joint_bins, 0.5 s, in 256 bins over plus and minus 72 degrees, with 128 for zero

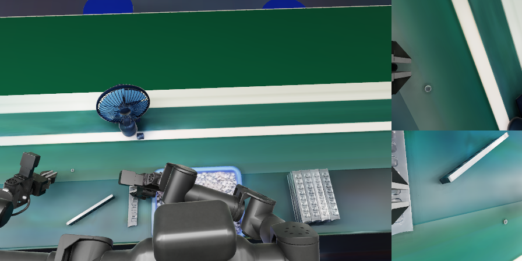R joints -28 -2 67 -103 0 69 29, 281 210 33, 6 60 -80, 100 -10 0, 16. L joints 17 105 -39 -97 81 -7 -12, 342 518 54, 50 -21 -84, -41 -91 -1, 11. Camera 18 -2 1214, 39 -2 -92, -4 -100 1

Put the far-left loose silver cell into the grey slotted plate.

126 106 123 97 116 140 127 92 128 140 124 90 111 127 150 12
